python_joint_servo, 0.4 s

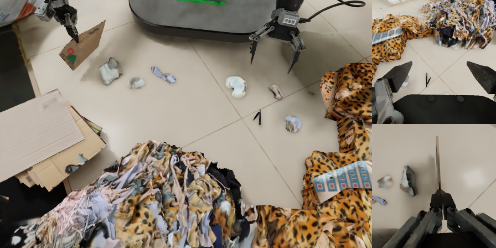R joints -125 34 43 107 83 -28 13, 160 -423 104, 26 11 -96, -31 -93 -19, 3. L joints 114 -73 -28 -124 -12 15 -3, 305 203 226, 81 -13 -57, -15 -99 2, 101. Camera 731 1 752, -41 -2 -91, -10 99 3
right.servo_j([-2.178, 0.598, 0.746, 1.867, 1.454, -0.490, 0.228])
right.gripper.move(0.003)
left.servo_j([1.996, -1.275, -0.493, -2.161, -0.207, 0.260, -0.057])
left.gripper.move(0.101)

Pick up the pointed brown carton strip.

right.servo_j([-1.926, 0.423, 0.465, 1.898, 1.525, -0.613, 0.507])
right.gripper.move(0.000)
